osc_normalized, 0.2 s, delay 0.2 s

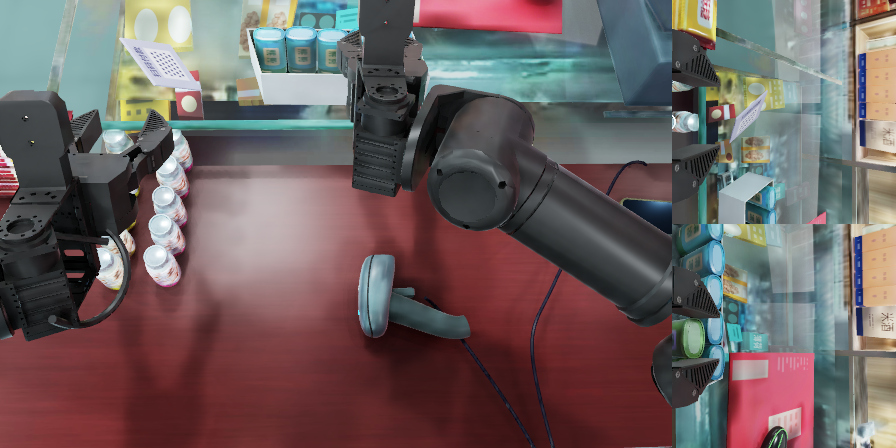R 650 -70 193, 82 -1 -57, -2 -100 -1, 39. L 518 209 230, 82 0 -57, 0 -100 0, 56. Camera 149 2 868, 37 -3 -93, -1 -100 2

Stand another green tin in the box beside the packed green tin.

[0.000, 0.000, 0.000, 0.000, 0.000, 0.000, 0.47, 0.000, 0.000, 0.000, 0.000, 0.000, 0.000, -0.05]
